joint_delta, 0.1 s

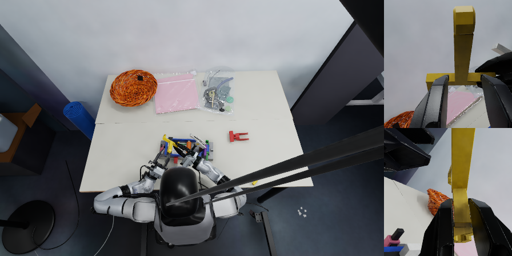R joints -25 -28 34 -12 -7 -16 6, 288 35 186, 56 78 29, 50 -59 63, 13. L joints -30 75 -64 -35 -6 -22 56, 251 77 204, 76 -55 35, -37 -80 -47, 26. Camera -104 -33 1046, 49 -1 -87, -5 -100 -2

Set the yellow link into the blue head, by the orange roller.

R500500500500500500500487 L471472506510474525483501
